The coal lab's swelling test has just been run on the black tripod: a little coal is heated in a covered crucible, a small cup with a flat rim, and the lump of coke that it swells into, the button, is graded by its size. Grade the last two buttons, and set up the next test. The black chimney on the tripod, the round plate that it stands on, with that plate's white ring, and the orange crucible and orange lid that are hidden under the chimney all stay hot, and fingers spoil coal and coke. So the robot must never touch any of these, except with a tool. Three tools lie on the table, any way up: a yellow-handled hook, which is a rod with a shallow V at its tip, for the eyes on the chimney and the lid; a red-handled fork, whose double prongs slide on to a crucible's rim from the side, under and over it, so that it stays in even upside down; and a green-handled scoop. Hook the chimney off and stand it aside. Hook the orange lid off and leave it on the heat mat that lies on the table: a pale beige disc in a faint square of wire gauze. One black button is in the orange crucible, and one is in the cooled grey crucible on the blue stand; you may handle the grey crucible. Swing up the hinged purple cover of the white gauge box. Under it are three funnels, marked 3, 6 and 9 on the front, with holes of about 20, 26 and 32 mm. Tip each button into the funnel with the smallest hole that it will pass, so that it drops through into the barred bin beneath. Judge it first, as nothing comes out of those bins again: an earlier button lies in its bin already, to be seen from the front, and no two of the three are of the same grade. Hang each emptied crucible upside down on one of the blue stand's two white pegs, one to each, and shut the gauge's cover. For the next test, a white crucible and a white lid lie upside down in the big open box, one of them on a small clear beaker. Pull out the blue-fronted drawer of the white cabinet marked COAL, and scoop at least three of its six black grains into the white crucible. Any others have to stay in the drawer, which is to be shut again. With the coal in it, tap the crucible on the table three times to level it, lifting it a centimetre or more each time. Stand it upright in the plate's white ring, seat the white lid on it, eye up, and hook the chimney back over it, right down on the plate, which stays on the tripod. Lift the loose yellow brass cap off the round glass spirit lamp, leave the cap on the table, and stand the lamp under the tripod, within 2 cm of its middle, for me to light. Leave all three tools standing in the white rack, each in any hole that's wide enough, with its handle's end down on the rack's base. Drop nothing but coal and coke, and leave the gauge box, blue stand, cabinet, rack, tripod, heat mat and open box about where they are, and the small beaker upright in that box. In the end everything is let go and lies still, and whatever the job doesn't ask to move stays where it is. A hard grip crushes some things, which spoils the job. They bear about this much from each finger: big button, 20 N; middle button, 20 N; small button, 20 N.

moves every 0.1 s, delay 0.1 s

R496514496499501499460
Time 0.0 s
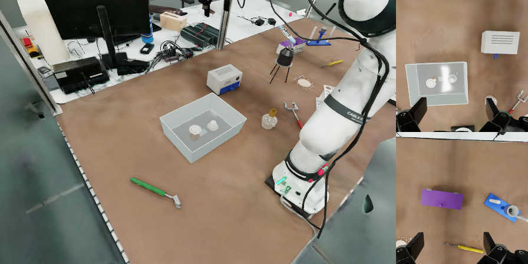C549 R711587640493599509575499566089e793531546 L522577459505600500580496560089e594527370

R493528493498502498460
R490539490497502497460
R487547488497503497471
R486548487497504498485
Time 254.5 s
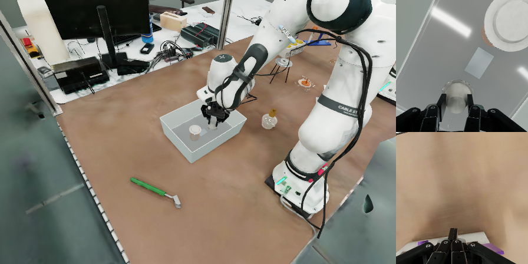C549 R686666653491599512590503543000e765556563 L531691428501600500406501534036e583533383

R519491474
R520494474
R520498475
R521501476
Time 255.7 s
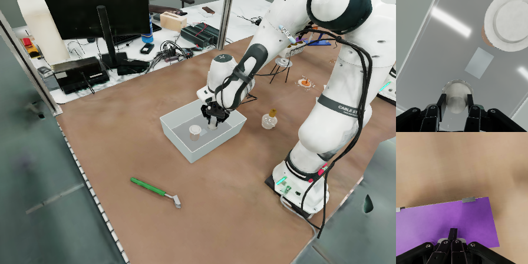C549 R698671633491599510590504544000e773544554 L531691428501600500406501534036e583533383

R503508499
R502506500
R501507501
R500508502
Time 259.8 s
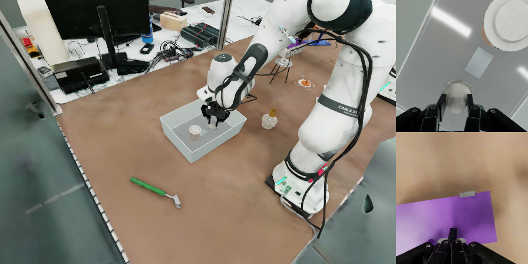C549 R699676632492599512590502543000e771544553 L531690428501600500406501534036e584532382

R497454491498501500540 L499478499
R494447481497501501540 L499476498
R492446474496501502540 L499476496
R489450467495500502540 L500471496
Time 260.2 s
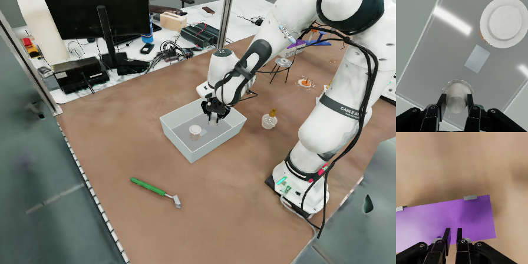C549 R697668631492599512591502542020e773543552 L531684429502600501406501534036e587530378

R486456462495501503540 L500466496
R483461458494501503540 L501462496
R487469464494501503530 L501468497
R486470462494501503519 L502467498
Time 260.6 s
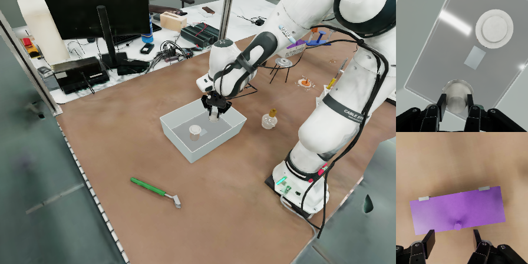C549 R691658623490599509591505542067e776539547 L530675428503600501406502535036e591527371

R484469461493501504506 L503466498498498501490
R481465457492501505500 L504463499498498500490
R484468462492501505500 L502469499
R484467461492501505500 L506471504498496497490
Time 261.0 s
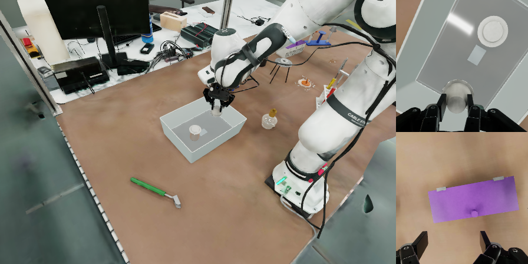C549 R684652613488599506591508541080e777537544 L533664428505600502406504535036e597525362

R483467459492501505500 L511474508497494494490
R481466455491501506500 L515475513496492490490
R485469461492501505500 L512481515497492492490
R484469459491501505500 L513486517497491490490
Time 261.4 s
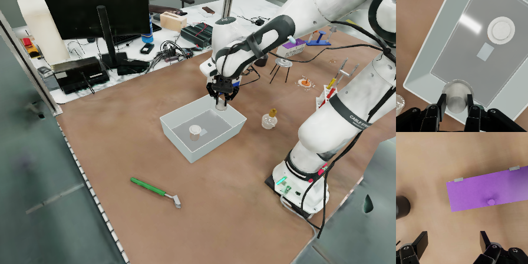C549 R679648606486599502591512540080e778536542 L537657429512599500406511532036e600524358

R484468458490501506500 L515491518497490489490
R481466454489501507500 L519492519497490487490
R485469461491501506500 L512496517497491490490
R485469459491501506500 L511498518497491489490
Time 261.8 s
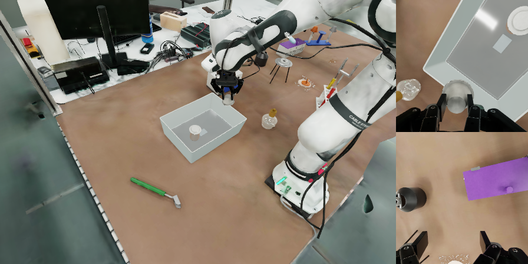C549 R673643597481598496591518538080e779535540 L544652433524597501406523526036e600524358

R484469457490501506500 L512500519496490488490
R482468452489501507500 L515500521496490486490
R486470459490501506500 L509503519495491489490
R486470458490501507500 L510503520495492489490
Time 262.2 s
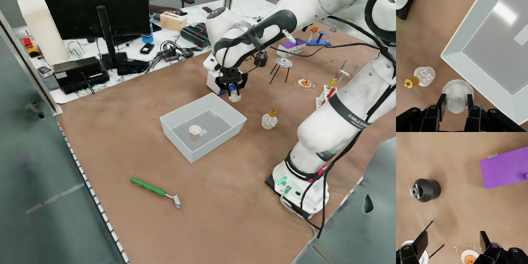C549 R666638586476597490590526535080e779534538 L552648437538593503409537519036e599525360

R485469456489501507500 L512503521495491488490
R483468452488501508500 L516501522495490486490
R487470459490501507500 L510503518495492489490
R487470458489501507500 L510503519495492489490
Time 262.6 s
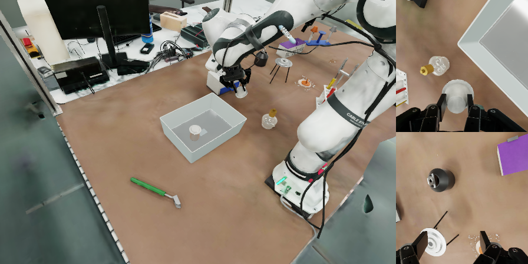C549 R661634577472595484589532531080e780534537 L558646441548587505413547515036e597525363

R486470457488501508500 L512503520496491488490
R483468453487501509500 L516501522496490486490
R487471460489500508500 L510504518495492489490
R486471459489500509500 L510504519495492489490
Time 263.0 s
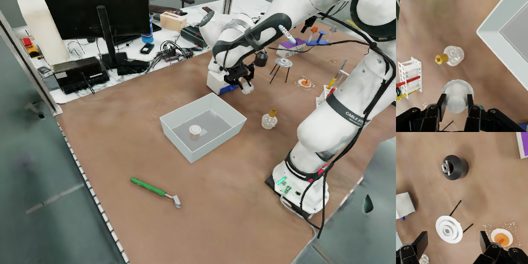C549 R654630565466591475588540526080e780533535 L566643446560579509420559510036e595526366

R485470457489501510500 L512503521495492487490
R482469453488501511500 L515501523496491485490
R487472461490500510500 L510504519495492489490
R487472460490500511500 L510505519495492489490
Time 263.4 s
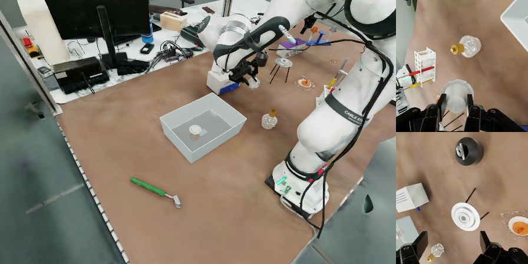C549 R648626554460585467586548519080e780533534 L573640451570570514429570507036e594526368

R486472459489500512500 L512503520495492488490
R485472455488500513500 L516501523496491485490
R490476463490499512500 L511505519495493488490
R490478462490499512500 L511505519495493488490
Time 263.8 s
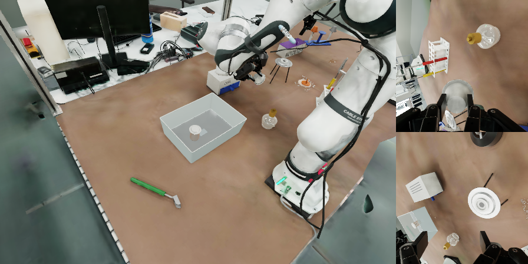C549 R643622545453579460583555512080e779533533 L578637455577561519437577505036e593527370

R489478460489500513500 L512504521496493487490
R486478455487501514500 L516502524497492485490
R491481465490500512500 L510506519496494489490
R490483464490500512500 L512507520496493488490
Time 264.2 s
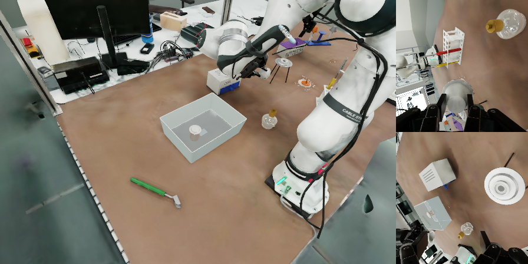C549 R638619534446569452578563503080e779533532 L584633460583550525448585505036e592527372

R488483463489501513500 L515505522496493486490
R486483460488501515500 L518504523497492485490
R485484456487502515500 L521504524498492484490
R484485455486502516500 L522504525498491483490
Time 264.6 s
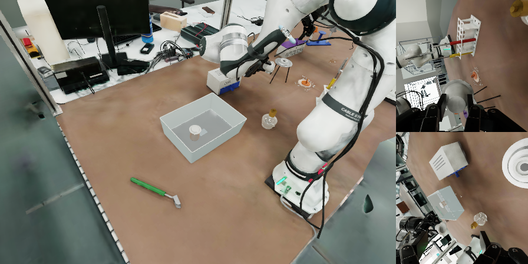C549 R633617523439557446571570494080e778534531 L589629467587537532460591505036e591528375

R486485459487502515500 L521505522498492484490
R485485460487502515500 L521505522499492484490
R484484459486503516500 L521505522500492483490
R485482462487503515500 L519507521500492484490
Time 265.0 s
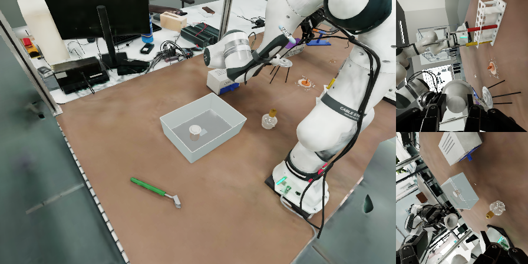C549 R628616509431539440561576479080e774535530 L597623475589518542477597507036e590529378

R490483473491502512500 L522506523502491483490
R495483486496501509500 L524505526503490481490
R497480496498500507500 L519509519501493485490
R497478500499500507500 L519511518500493486490
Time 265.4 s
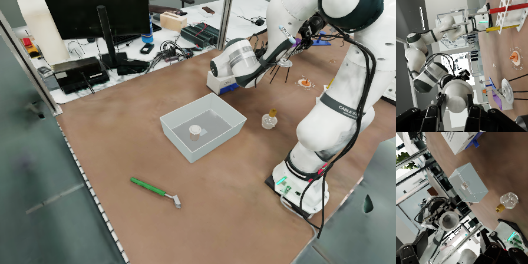C549 R626617503428532438558577473080e772537530 L603618481587501550492599513036e589530380

R497478500499500507500 L516511517500493486490
R498480500499500507500 L516510518500493486490
R499481500499500507500 L513514512499495490490
R499481500499500507500 L512516511498496491490
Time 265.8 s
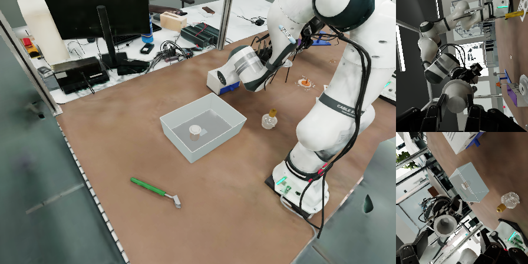C549 R625617503428532438558577473080e771537530 L607615486582486556504598519036e589531384

R499481500499501506500 L510516510498496492490
R499481500499501506500 L510516509498497492490
R499481501499501506500 L511517508497497492490
R499481500499501506500 L510518508497498493490
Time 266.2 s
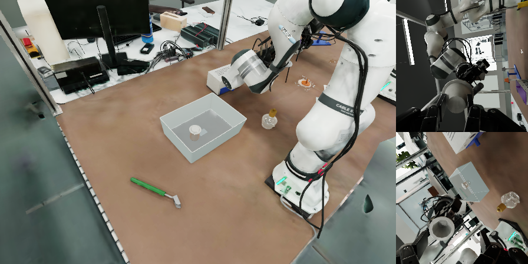C549 R625617503428532438557577473080e771537530 L609613489578478559509597523036e589532386

R499481500499501506500 L510518508496498493490
R499481500499501506500 L510518508497498493490
R499481500499501506500 L509519507496498494490
R499481500499501506500 L508521504496499495490
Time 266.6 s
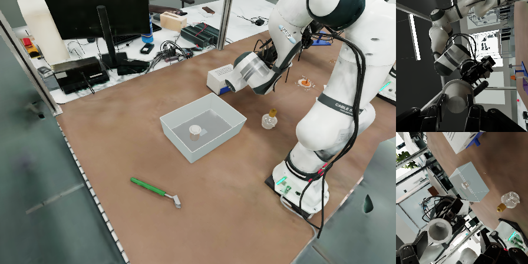C549 R625617503428532438557577473080e772537530 L611612491574473561514596526036e589533387

R500483500500500506500 L507522502495500497490
R501486500500500504500 L506522501494501497490
R503491501 L505521501494501498490
R503494501 L505521501494501498490
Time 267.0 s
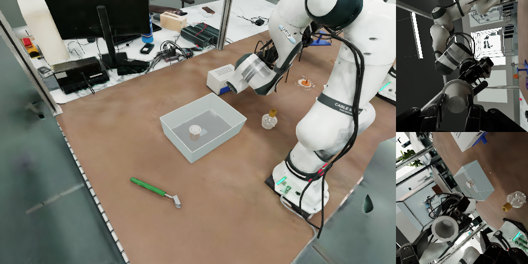C549 R624613503427528438554580472080e772537530 L611612492573471561515595527036e589533388

R503495501 L505521501494501498490
R503496501 L505521501494501498490
R503496500 L505521501494501498490
R503496500 L504520502494501498490
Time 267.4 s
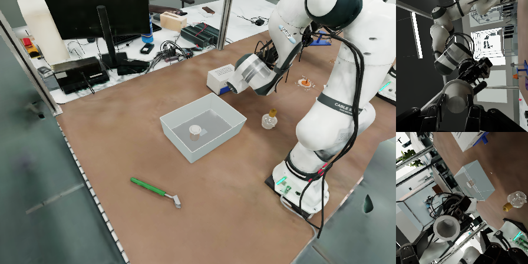C549 R624613503427528438554580472080e772537530 L612613491573471562515595526036e588534389

R503496500 L503515503495501498490
R503496501 L501509503497501499490
R503496501 L499504503
R503496501 L499501503
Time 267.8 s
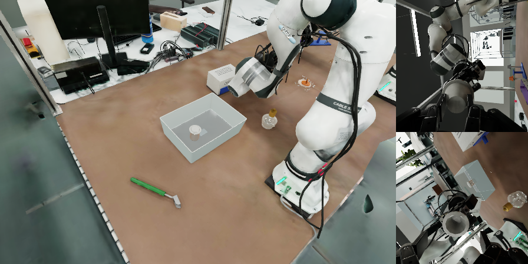C549 R624613503426528438554580472080e772536530 L613617491573472562517596523036e588535391

R503497500 L499500503
R503497500 L499500503
R503497500 L499500503
R504498500 L499500503
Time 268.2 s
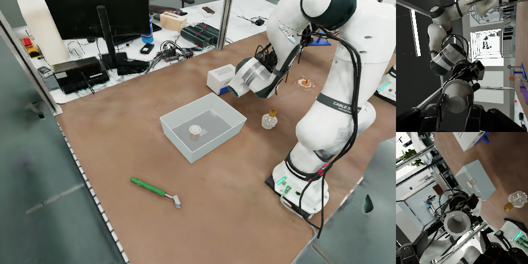C549 R624612503426528438553580472080e772536530 L613617491573472562517596523036e588535391

R504499500 L499500503
R504499500 L499501503
R504499500 L499501502
R504499500 L499502502
R504499500 L499503501
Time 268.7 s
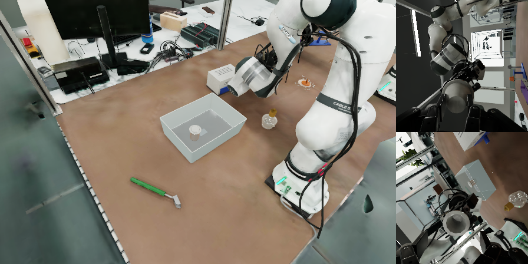C549 R624612503426528438553580472080e772536530 L613616492573472562517596523036e588535391

R504500500 L499503501
R504501500 L499503501
R503501500 L499503501
R502501500 L499503500
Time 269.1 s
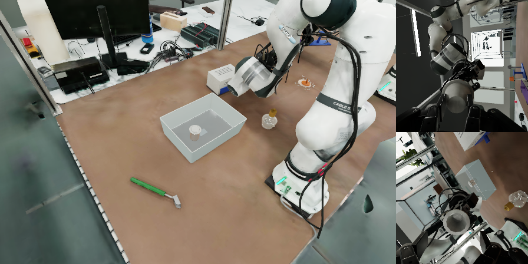C549 R625612503426527438553580472080e773536530 L613616492573472562517596523036e588535391

L500502500
hold
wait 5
R493503493
R485507487501500500500
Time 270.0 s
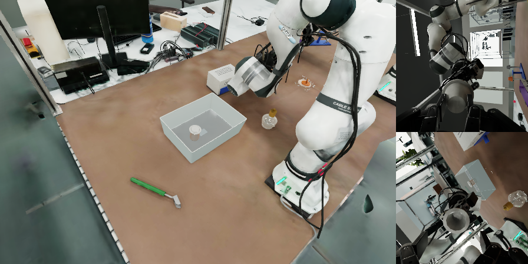C549 R625612503426527438553580472080e773536530 L613617492573472562517596522036e588535392

R484507488
R478510487
R473512488502502499500
R474512490
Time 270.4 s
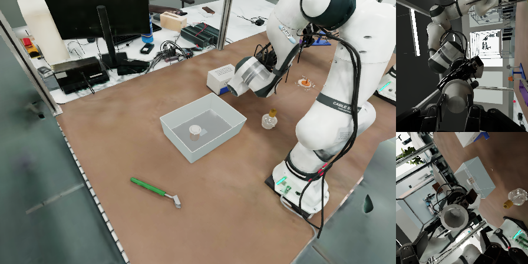C549 R624612499427527438553580473080e772536530 L613617492573472562517596522036e588535392

R473512490
R474512490
R477510494
R478510494
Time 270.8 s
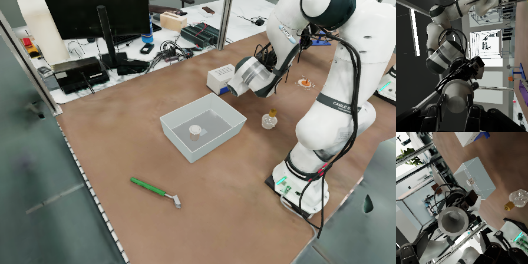C549 R621614496427528438554580474080e769538529 L613617492573472562517596522036e588535392

R478509494
R479509494
R479509493
R479510493
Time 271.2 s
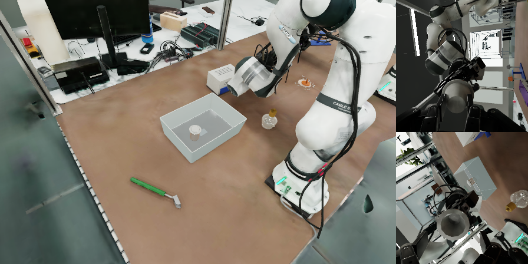C549 R619614495427528438553580473080e767540529 L613617492573472562517596522036e588535392

R479510493
R480509495
R482509497
R484508498
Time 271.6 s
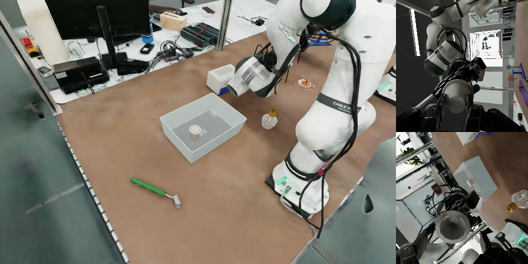C549 R617615493427528438554580473080e766541529 L613617492573472562517596522036e588535392

R485507499
R486507499
R486507499
R487507499
R487508499
R487508499
R487508499
R487508499
R487508499
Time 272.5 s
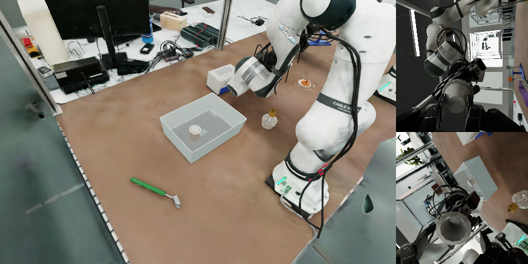C549 R616615494427528438553580473080e765541529 L613617492574472562517596522036e588535392

R488507498
R490505499
R494502500
R497500502
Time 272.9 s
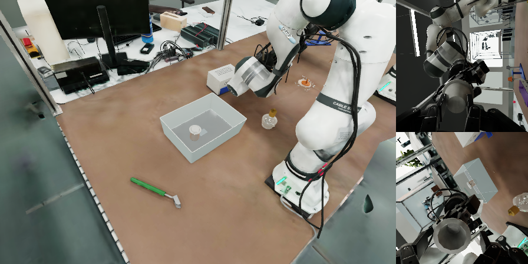C549 R614617493426529439554580473080e763543529 L613617492574472562517596522036e588535392

R500498503
R501498503
R502498503
R502498502
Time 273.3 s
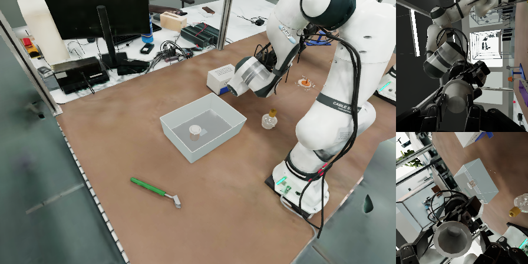C549 R613617493426529439553580473080e762544529 L613617492574472562517596522036e588535392

R503498502
R503498502
R503498502
R503498502
R503498502
R503498502
R503498502
R503498501
R503498500
R503497499
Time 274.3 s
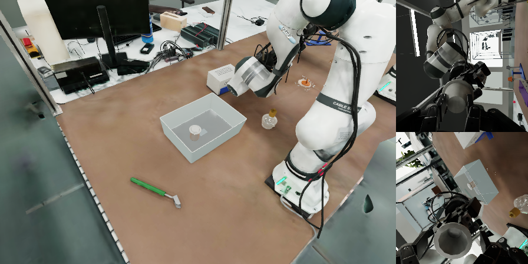C549 R613618493426529440553580473080e762544529 L613617492574472562517596522036e588535392

R503497499
R503498499
R503499500
R503500500
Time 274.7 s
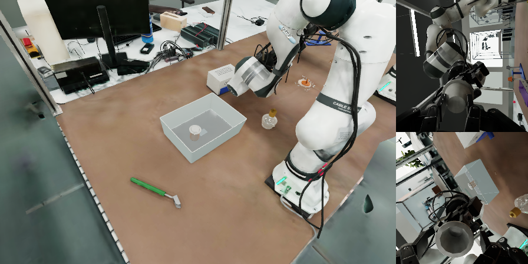C549 R613617493426529439553580473080e762543529 L613617492574472562517596522036e588535392

R503501500
R503501500
R503501500
R503500500499499499460
R503500499499499500460
R503500499499499500460
